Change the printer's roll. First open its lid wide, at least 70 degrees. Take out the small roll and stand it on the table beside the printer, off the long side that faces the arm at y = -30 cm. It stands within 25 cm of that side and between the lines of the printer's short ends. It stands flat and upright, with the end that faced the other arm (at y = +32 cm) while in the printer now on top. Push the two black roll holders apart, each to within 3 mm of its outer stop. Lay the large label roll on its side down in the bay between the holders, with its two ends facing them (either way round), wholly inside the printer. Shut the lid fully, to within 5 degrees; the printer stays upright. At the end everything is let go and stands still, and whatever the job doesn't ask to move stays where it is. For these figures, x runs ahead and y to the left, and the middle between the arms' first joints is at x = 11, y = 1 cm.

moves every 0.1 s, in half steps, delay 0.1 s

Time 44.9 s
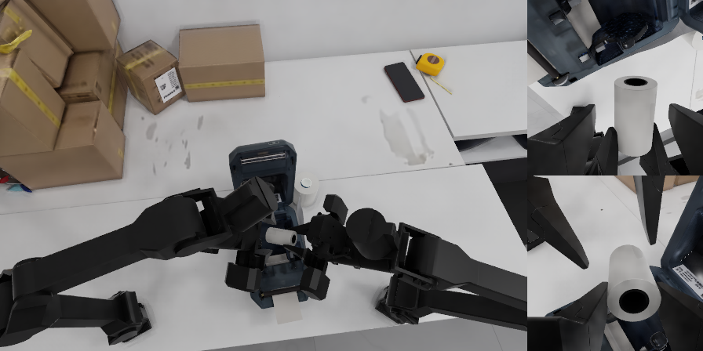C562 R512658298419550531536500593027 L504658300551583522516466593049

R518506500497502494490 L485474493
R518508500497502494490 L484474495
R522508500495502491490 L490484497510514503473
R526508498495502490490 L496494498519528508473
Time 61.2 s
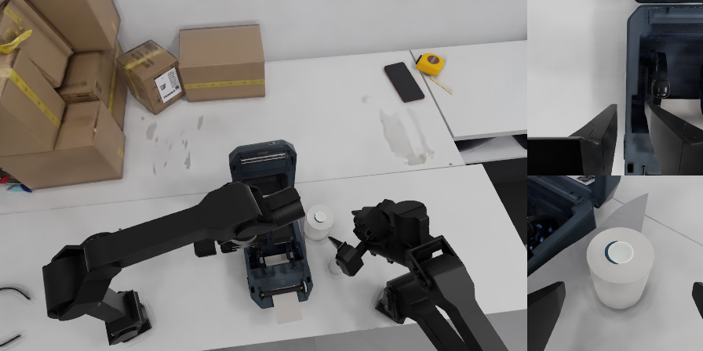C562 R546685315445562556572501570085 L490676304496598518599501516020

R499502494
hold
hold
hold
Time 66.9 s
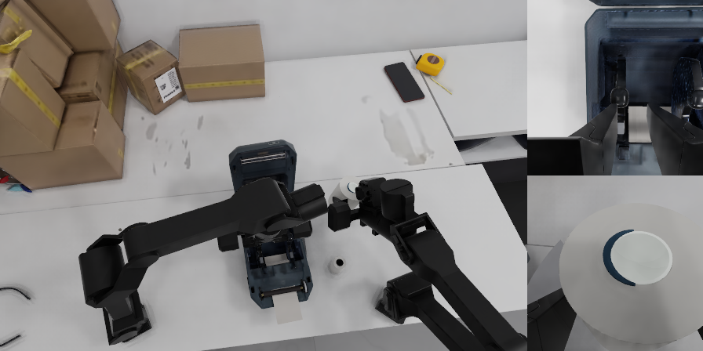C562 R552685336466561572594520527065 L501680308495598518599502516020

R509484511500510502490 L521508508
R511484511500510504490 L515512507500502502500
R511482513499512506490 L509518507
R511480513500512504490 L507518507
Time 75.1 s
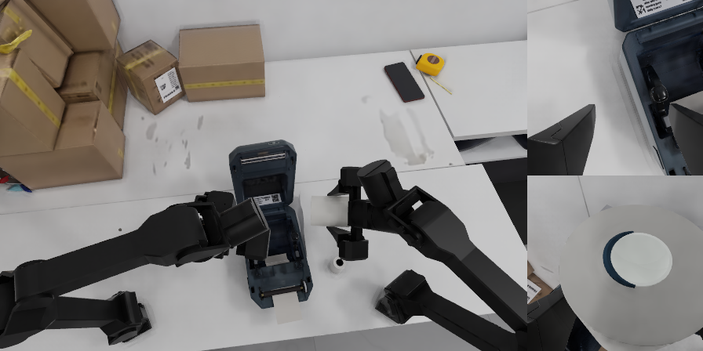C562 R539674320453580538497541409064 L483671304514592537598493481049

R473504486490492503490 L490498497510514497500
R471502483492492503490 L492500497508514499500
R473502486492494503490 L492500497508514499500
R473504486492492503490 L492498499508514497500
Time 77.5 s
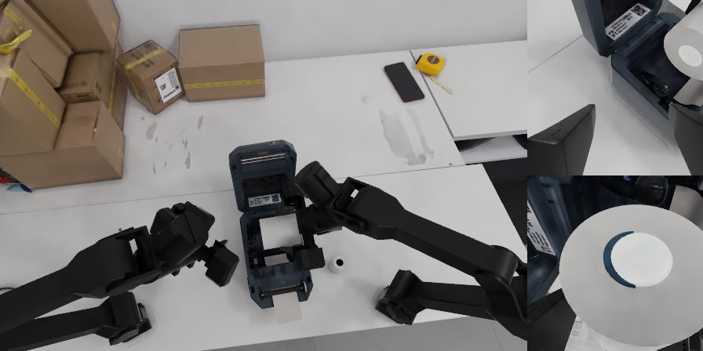C562 R510680309441580504515516403064 L476669303542577548579494440049

R488502497 L498500500502504500500
R488502497498498502490 L496502500502504498500
R488502495 L496502500502504498500
R492500497498498500490
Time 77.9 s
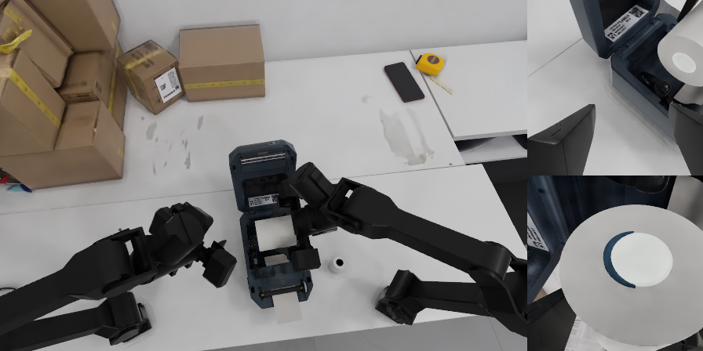C562 R508680309440580502516515402064 L476669303544576548578494438049

L496498500506508499500
L494496497510514497500
L492498497510516497500
L492498497510516497500
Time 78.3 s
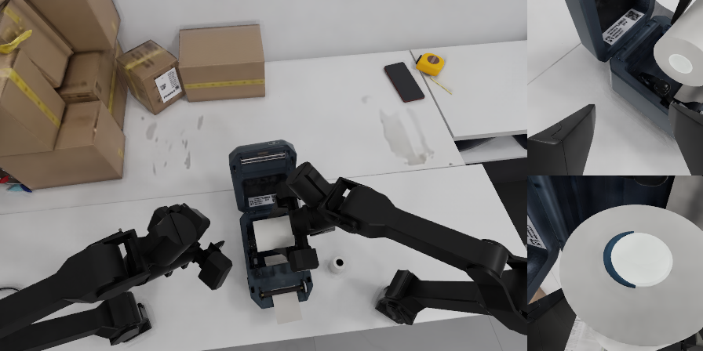C562 R507680309440580502516514402064 L475668303548573549574496433049

L494498499508514497500
L494498497508514497500
L492498497510514497500
L490500499510514497500
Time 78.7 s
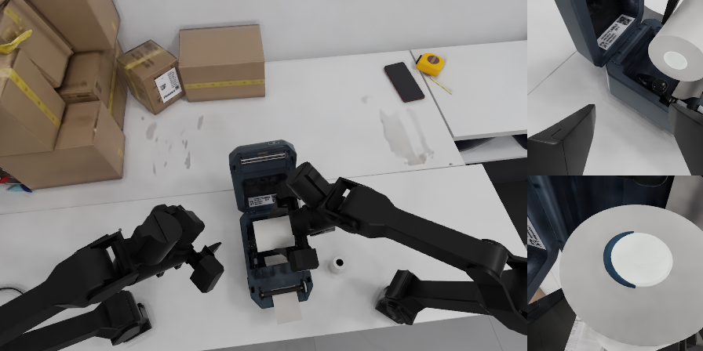C562 R507680309440580501516514402064 L474668302554570547568497426049

L492498497510516495500
L494496499508512497500
L496498500506506499500
hold
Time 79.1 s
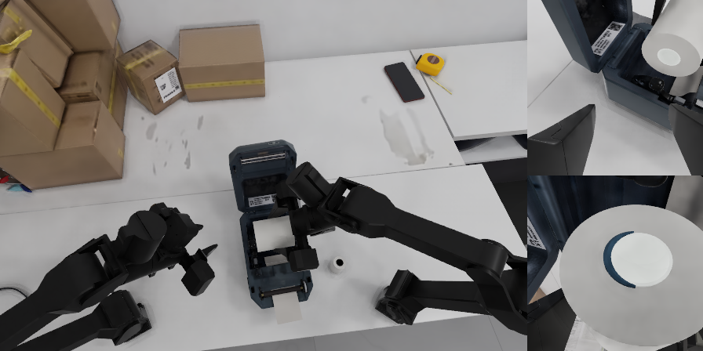C562 R507680309440580501516514402064 L473668302560566546561500421049

hold
hold
hold
R498512500500500502490
R498524498500502502490
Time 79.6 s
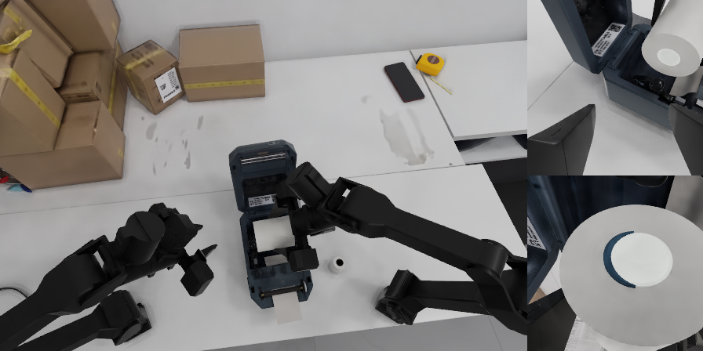C562 R507681309440580501516514402064 L473668302560565546560500420049

R498524500
R498524500
R498526500
R500528500
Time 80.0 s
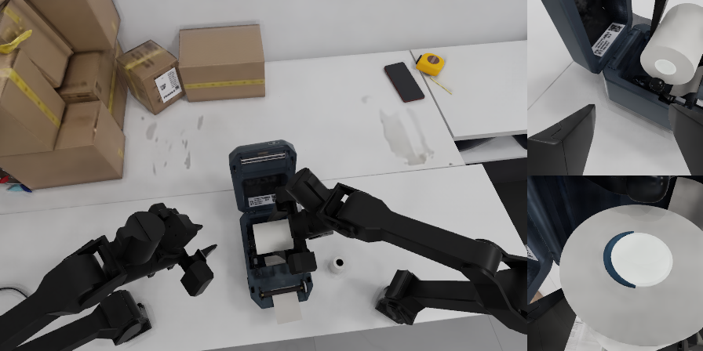C562 R507685308439580502516514402064 L472668302560565546561500420049

R500528500
R500530500
R500530500
R502528500
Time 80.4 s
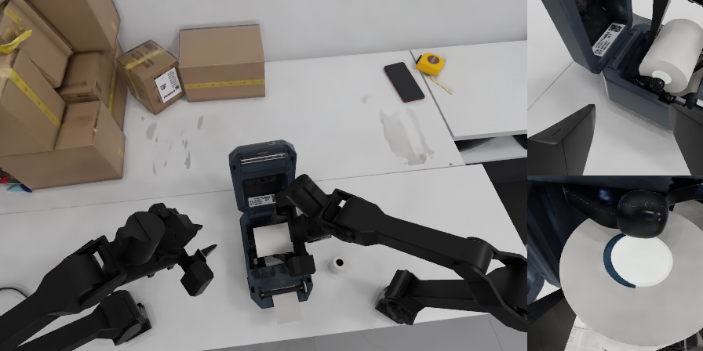C562 R507692308440580502516514402064 L472668302560565546561500420049

R502530500
R500530500
R500522500
R500516502
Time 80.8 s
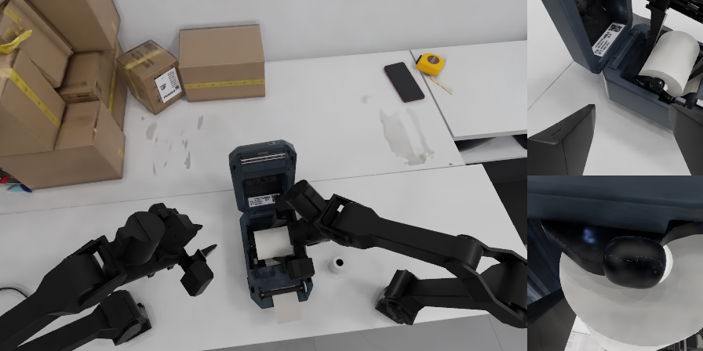C562 R507696308440580502516514402064 L472668302560565546561500420049

R500514500
R500510500
R500504500500502502514
R500502500500500502509
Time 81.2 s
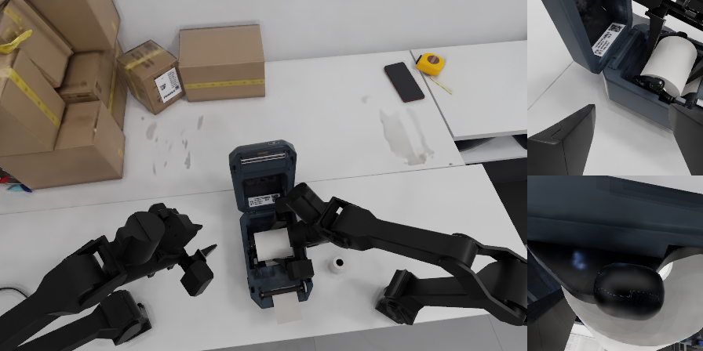C562 R507699308439579502516514402066 L472668302560565546561500420049

R500500500500500500507
hold
hold
hold
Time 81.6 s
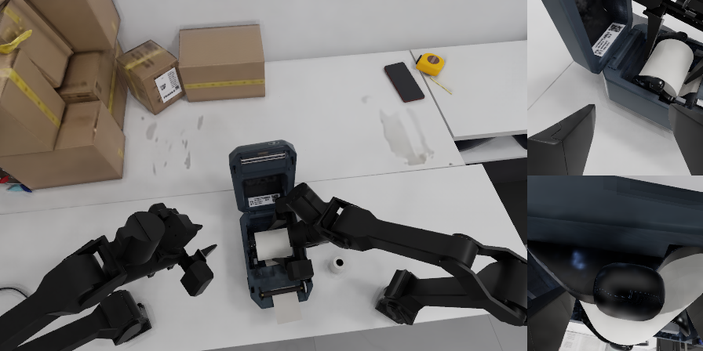C562 R507698308439579502515514402070 L472668302560565546561500420049

hold
R504490500
R506478501
R504470500
R502476498
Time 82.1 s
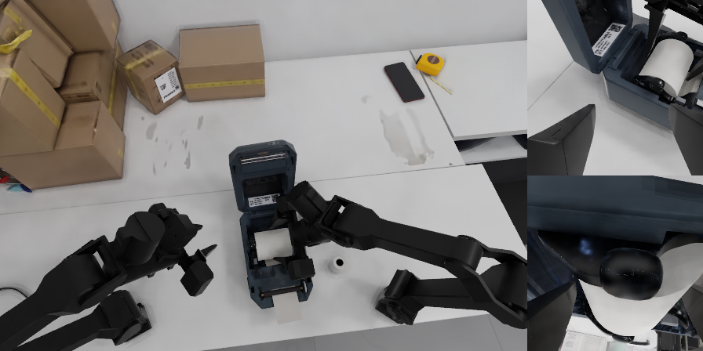C562 R508695308439579502515514402070 L472668302560565546561500420049

R504476500 L501498506500500500460
R506474501 L503496510498500500460
R506470499 L503494514500500500464
R506470499 L503494514500502500486
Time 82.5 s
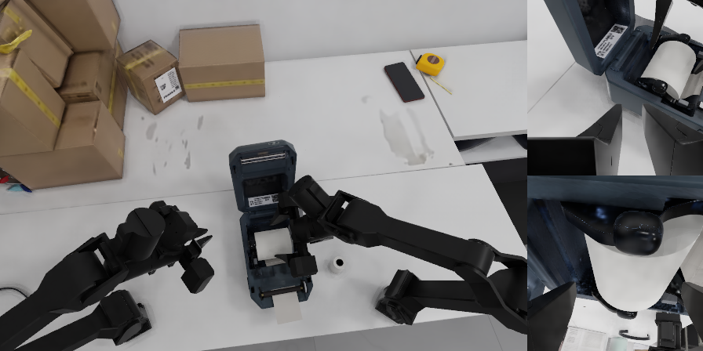C562 R508691308439579502515514402070 L473667303560565546561500421007

R506474499 L501496512
R508474499 L501494512
R510474501 L503494512
R512472499 L503496514500500502500
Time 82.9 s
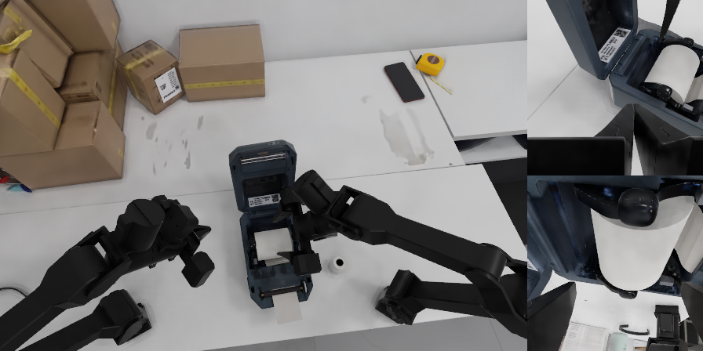C562 R510685308439579502515514402070 L473666306560565546561500420000

R512472499 L503494514
R512470499 L503494516
R512472499 L503496514
R508480499 L501498510498498500500
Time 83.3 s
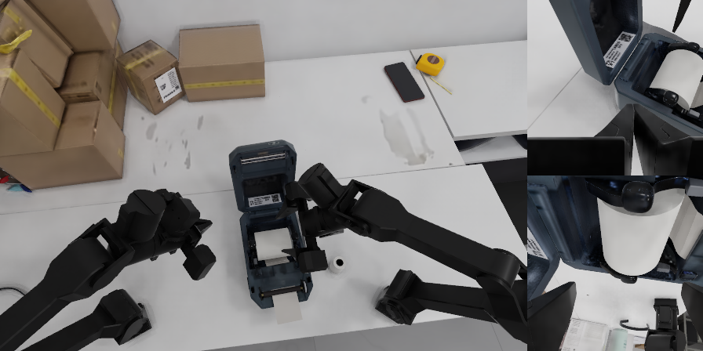C562 R512679308439579502515514402070 L473666309560566546560500420000

R510484505500502500460 L501498510
R515482509502504500460 L503494510
R519480512504506500460 L503494512
R519480512504506500464 L503496512500500502500
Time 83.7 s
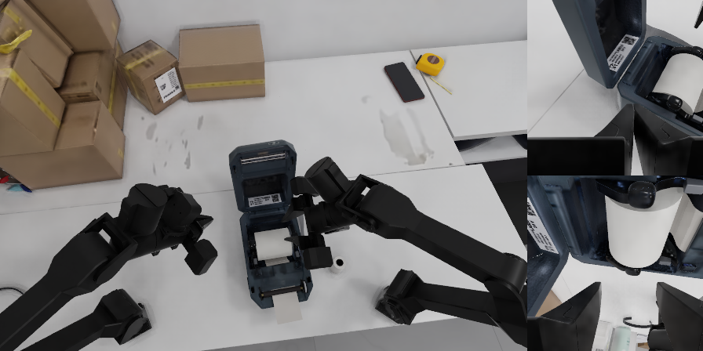C562 R515676309439579504513515402026 L474665311560566545561499421000

R519482512504504500485 L503496512
R521480512502504500500 L501494512
R521478510504504500500 L501494512
R513484507 L501496510
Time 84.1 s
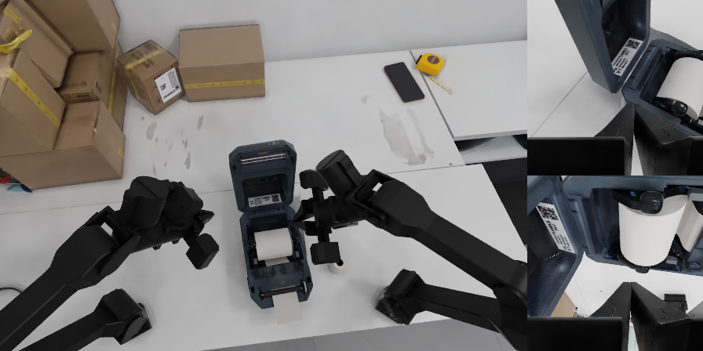C562 R519672312439579508510517402000 L474664313559567545561500421000

R515488509504504498500 L501498510
R519486514504508498500 L503496510
R523484516504508498500 L503496512
R521484516504506498500 L503496512
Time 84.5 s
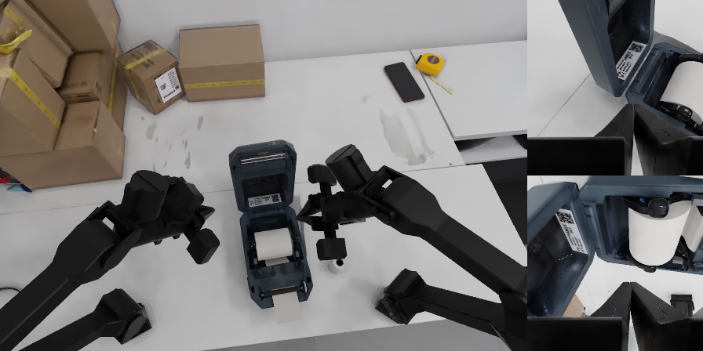C562 R522669315440579513505520402000 L475664315559567545561499421000

R521486516504506498500 L501496512500500502500
R521486516504508498500 L501496512
R521486516506508499500 L503494512
R517488514504506498500 L501496510
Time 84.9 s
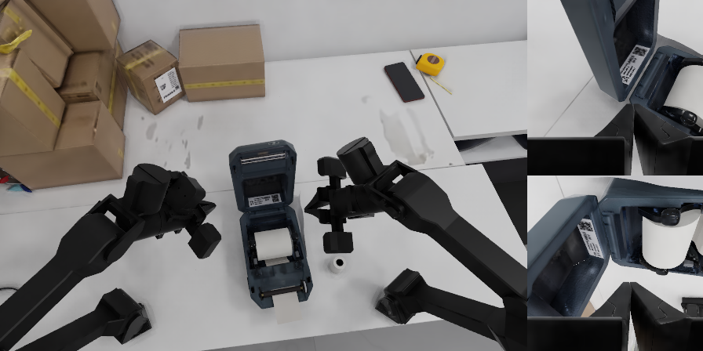C562 R526666317441579517502522402000 L475663317559567545561500421000

R517488514504506498500 L503496510
R518486518504506498500 L503496512
R518486520504508498500 L503496514498500500500
R518484520506508499500 L501496514
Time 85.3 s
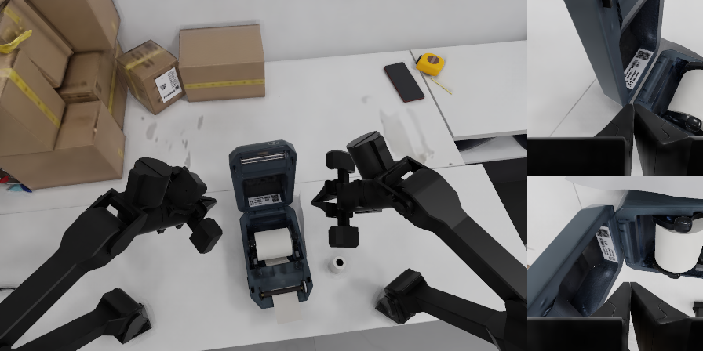C562 R530663321443579523497526403000 L475662320559568545561499421000

R518486520504508498500 L501494514
R518486520504508498500 L503494512
R517486518504506498500 L503494512
R508490523504506500500 L503494514500500502500
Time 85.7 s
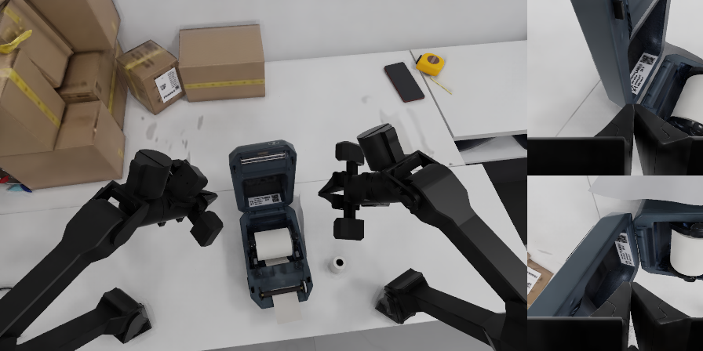C562 R533661324445579528492528404000 L476661322559568544561499421000

R500494526504506502500 L502494518
R498494528504504504500 L502494518
R495492530504504504500 L502494518
R495494530502504504500 L502492518498500502500
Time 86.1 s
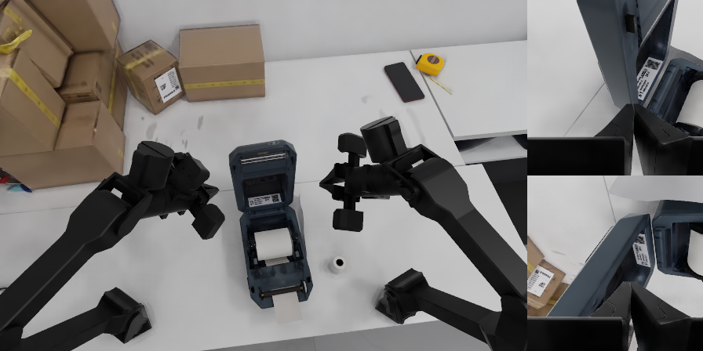C562 R534660329445577532488531406000 L476661326558569544561499421000

R490496525502502504500 L504494518
R486500525501502506500 L504494518
R482502524501500506500 L502494518
R482502524499500506500 L502494520
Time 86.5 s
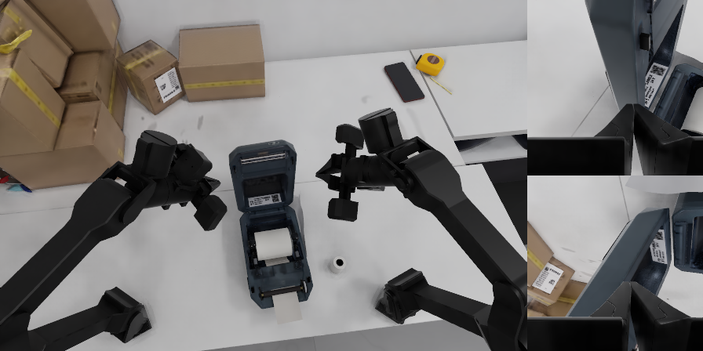C562 R531659335443575534485532406000 L477659330557570543561499421000

R482502522499500506500 L502494518
R489500513 L503496510
R491502513 L501496510
R489502515502502502500 L503494512
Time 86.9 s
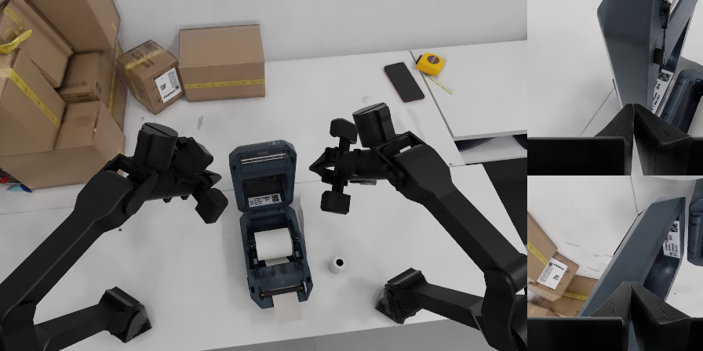C562 R529660339441573534485531406000 L477659332557570543561499421000

R486502517 L503494514
R487500515 L501496512498500502500
R487502513 L501496510
R491502513500502502500 L501496510
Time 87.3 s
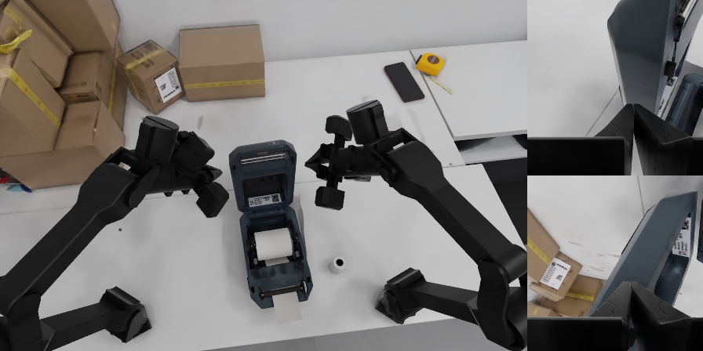C562 R526660342441572535483532407000 L478658335557570542561498421000

R491502511 L501496510
R493502511 L501498508
R493500509502502500500 L501498506
R494500503 L506498505
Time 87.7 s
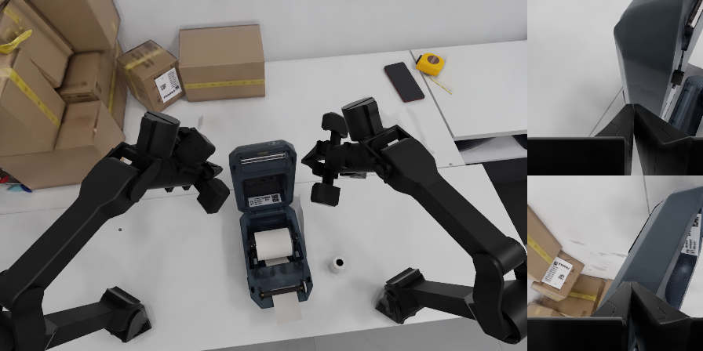C562 R524661344440572536482532407000 L478657336557570542561498421000

R490500497 L508498503
R490500497498498500500 L510500499
R490498497 L508498501
R492500497 L510498501
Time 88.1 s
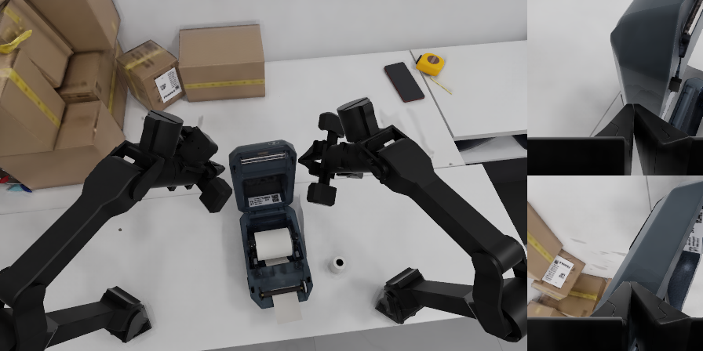C562 R523661344441572536482532407000 L480657337557570542560499420000

R492500497500498502500 L508498503
R492500497 L506500501500502500500
R492500495 L508498501
R490500495 L510498499
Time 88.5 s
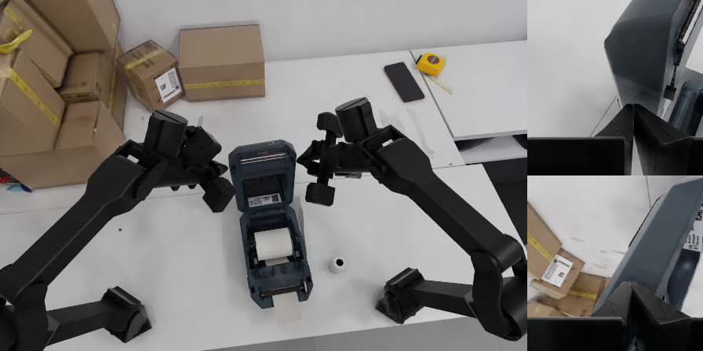C562 R522660344440572536482533407000 L481657337557570542560499420000

R493500491500498500500 L508498499
R491500489 L508498497
R491500489 L508498497
R491500491 L508500497
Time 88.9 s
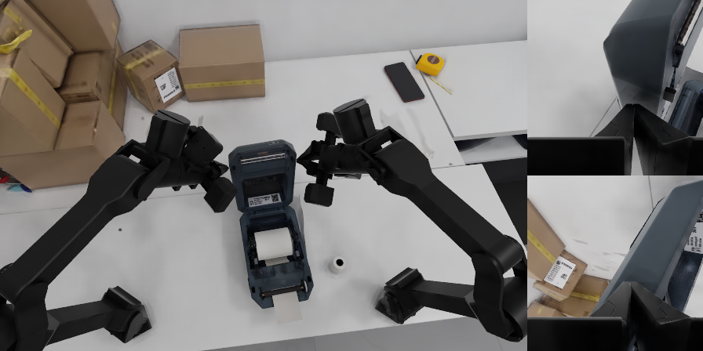C562 R522660344442572538481534408000 L481657337556571543561500421000

R493500493 L506498497
R493500491498494502500 L506500497
R491500491498494502500 L506498499
R493498493 L506498499
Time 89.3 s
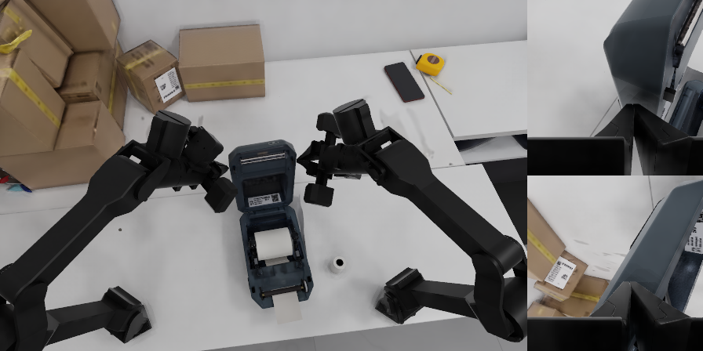C562 R522660344442572538481534408000 L481657337555571543562500421000

R493500493 L506498499
R493500493 L506500499
R493500493 L506500499
R493500493 L506500497
R493500493 L506500499
R493500493 L506500499
R493500493 L506500499
R493500493 L506500497
R491500491 L506500499
R493500493 L506500499
R493498485 L507496491500506500500
R494496477 L507494485
